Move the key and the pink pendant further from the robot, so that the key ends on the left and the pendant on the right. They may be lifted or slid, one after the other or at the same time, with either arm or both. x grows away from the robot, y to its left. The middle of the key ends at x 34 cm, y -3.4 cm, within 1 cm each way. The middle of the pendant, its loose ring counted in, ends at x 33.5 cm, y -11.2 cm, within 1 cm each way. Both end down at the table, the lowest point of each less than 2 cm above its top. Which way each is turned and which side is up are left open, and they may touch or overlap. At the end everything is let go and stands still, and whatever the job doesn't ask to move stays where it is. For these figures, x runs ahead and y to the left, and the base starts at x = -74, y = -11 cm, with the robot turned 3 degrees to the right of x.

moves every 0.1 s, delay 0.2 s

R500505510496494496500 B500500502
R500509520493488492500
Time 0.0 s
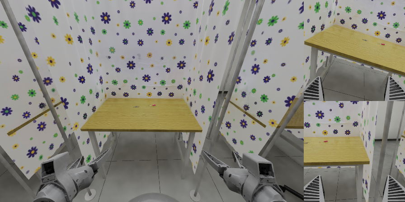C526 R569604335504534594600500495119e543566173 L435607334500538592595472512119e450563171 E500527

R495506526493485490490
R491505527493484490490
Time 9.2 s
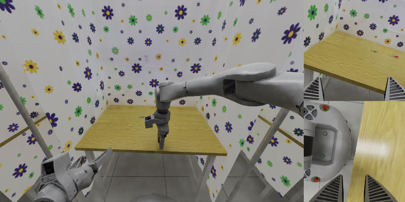C526 R509638373500600500486500599042e568532322 L435607334500538592595472512119e450563171 E500527

B521507502
B521507502
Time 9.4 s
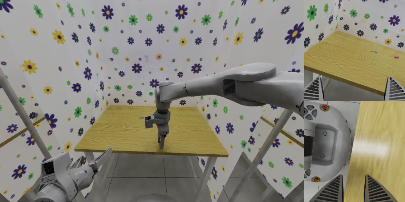C526 R509638373500600500486500599042e568532322 L435607334500538592595472512119e450563171 E500527

B521506502
B521506502
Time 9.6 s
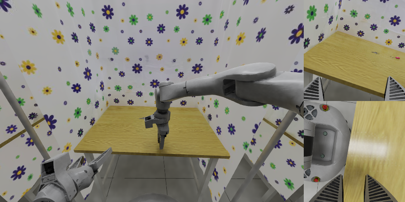C526 R509638373500600500486500599042e568532322 L435607334500538592595472512119e450563171 E500527

B521506502
B521507501
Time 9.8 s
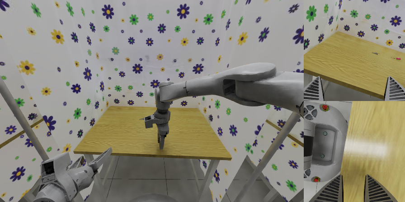C526 R509638373500600500486500599042e568532322 L435607334500538592595472512119e450563171 E500527

B521507501
B520507501
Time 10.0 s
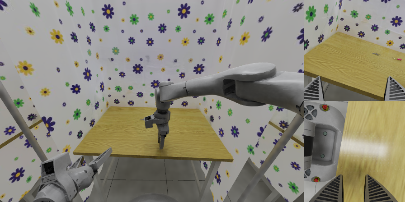C526 R509638373500600500486500599042e568532322 L435607334500538592595472512119e450563171 E500527

B520507502
B520506502
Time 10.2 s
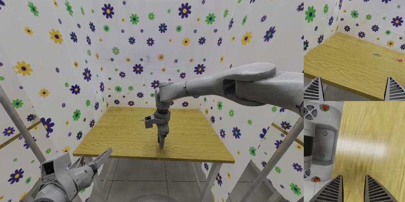C526 R509638373500600500486500599042e568532322 L435607334500538592595472512119e450563171 E500527

B521506502
B521506502
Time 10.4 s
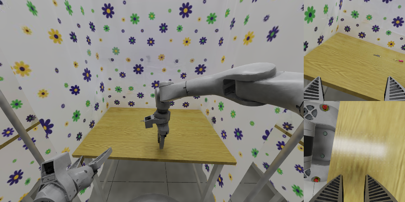C526 R509638373500600500486500599042e568532322 L435607334500538592595472512119e450563171 E500527

B521506501
B521507501
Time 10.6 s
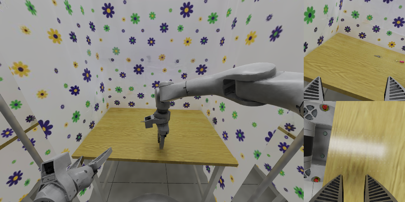C526 R509638373500600500486500599042e568532322 L435607334500538592595472512119e450563171 E500527

B521507502
B521507502
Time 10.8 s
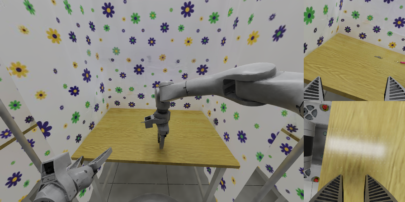C526 R509638373500600500486500599042e568532322 L435607334500538592595472512119e450563171 E500527

B521507502
B520506502
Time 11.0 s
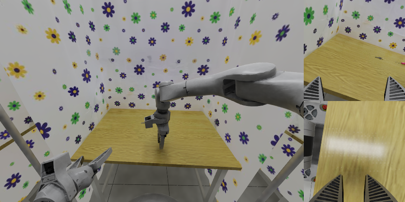C526 R509638373500600500486500599042e568532322 L435607334500538592595472512119e450563171 E500527

B520506501
B520506501
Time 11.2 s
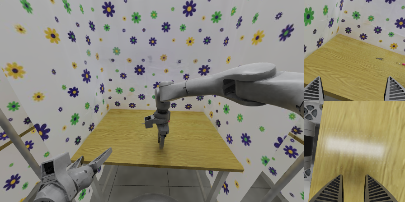C526 R509638373500600500486500599042e568532322 L435607334500538592595472512119e450563171 E500527

B520506501
B521507502
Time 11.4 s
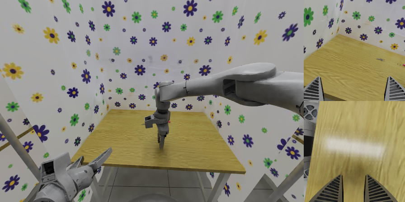C526 R509638373500600500486500599042e568532322 L435607334500538592595472512119e450563171 E500527

B521507502
B521507502
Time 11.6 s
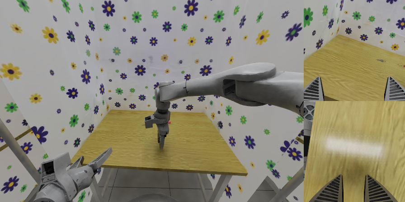C526 R509638373500600500486500599042e568532322 L435607334500538592595472512119e450563171 E500527

B521507502
B521506501
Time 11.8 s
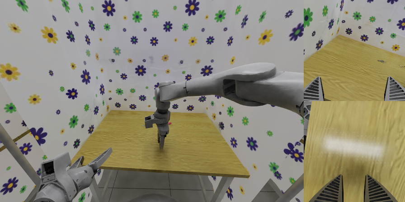C526 R509638373500600500486500599042e568532322 L435607334500538592595472512119e450563171 E500527

B521506501
B521506502
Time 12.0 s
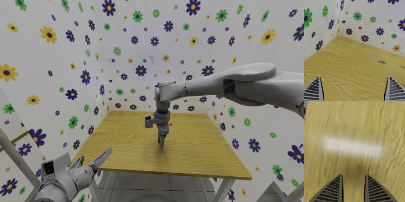C526 R509638373500600500486500599042e568532322 L435607334500538592595472512119e450563171 E500527

B521507502
B520507502
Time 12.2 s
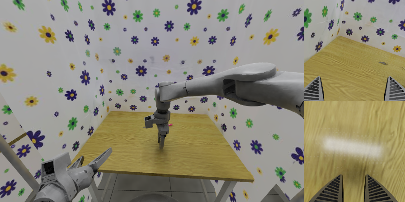C526 R509638373500600500486500599042e568532322 L435607334500538592595472512119e450563171 E500527

B520507501
B520506501
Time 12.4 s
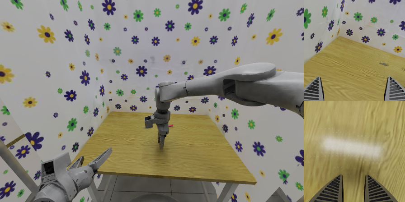C526 R509638373500600500486500599042e568532322 L435607334500538592595472512119e450563171 E500527

B521506502
B521506502
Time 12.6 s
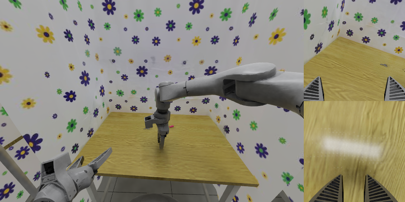C526 R509638373500600500486500599042e568532322 L435607334500538592595472512119e450563171 E500527

B521507501
B521507501
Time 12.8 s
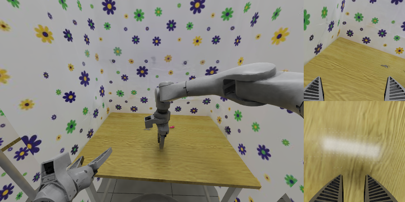C526 R509638373500600500486500599042e568532322 L435607334500538592595472512119e450563171 E500527

B521507502
B521506502
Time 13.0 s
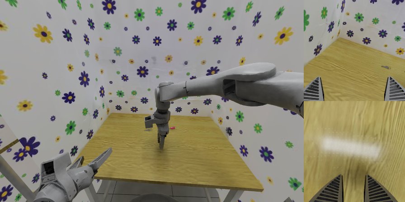C526 R509638373500600500486500599042e568532322 L435607334500538592595472512119e450563171 E500527

B521506502
B520506501
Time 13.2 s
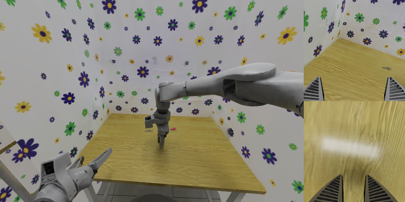C526 R509638373500600500486500599042e568532322 L435607334500538592595472512119e450563171 E500527

B520507501
B520507502
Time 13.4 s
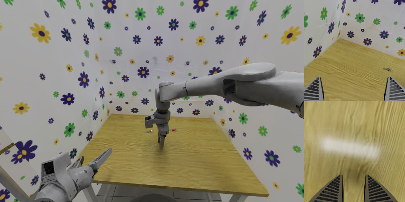C526 R509638373500600500486500599042e568532322 L435607334500538592595472512119e450563171 E500527

B521507502
B521506502
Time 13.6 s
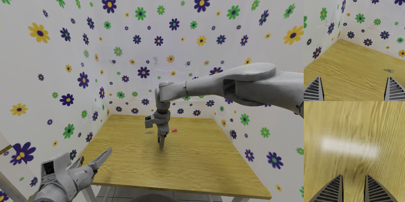C526 R509638373500600500486500599042e568532322 L435607334500538592595472512119e450563171 E500527

B521506501
B521506501
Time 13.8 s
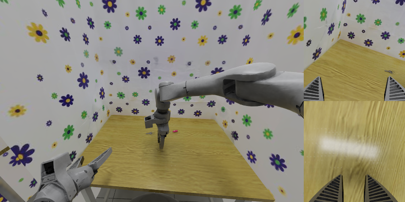C526 R509638373500600500486500599042e568532322 L435607334500538592595472512119e450563171 E500527

B521507502
B521507502
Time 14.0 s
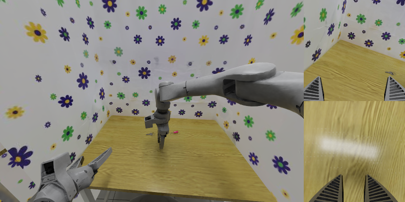C526 R509638373500600500486500599042e568532322 L435607334500538592595472512119e450563171 E500527

B521507502
B520506502
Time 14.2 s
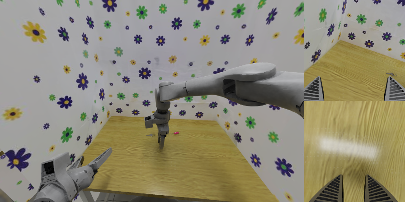C526 R509638373500600500486500599042e568532322 L435607334500538592595472512119e450563171 E500527

B520506501
B520506501
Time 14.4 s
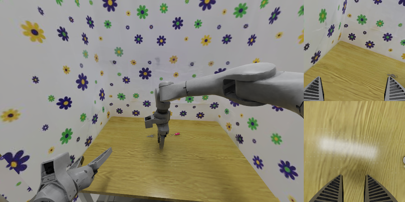C526 R509638373500600500486500599042e568532322 L435607334500538592595472512119e450563171 E500527

B521506502
B521507502
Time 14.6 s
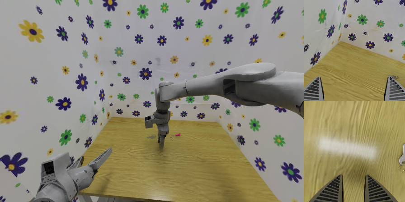C526 R509638373500600500486500599042e568532322 L435607334500538592595472512119e450563171 E500527

B521507502
B521507501
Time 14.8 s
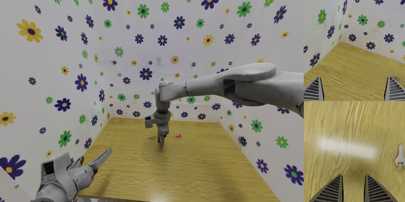C526 R509638373500600500486500599042e568532322 L435607334500538592595472512119e450563171 E500527

B521507501
B521506502
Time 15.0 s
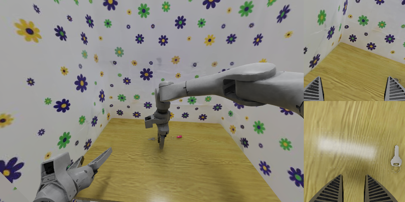C526 R509638373500600500486500599042e568532322 L435607334500538592595472512119e450563171 E500527

B520506502
B520506502
